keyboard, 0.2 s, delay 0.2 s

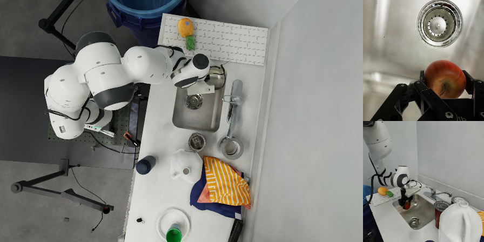R 66 1158 288, -2 100 0, -100 -2 -9, 63. Camera 1131, -1 100 6, 100 1 0

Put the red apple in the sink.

> f13 x40
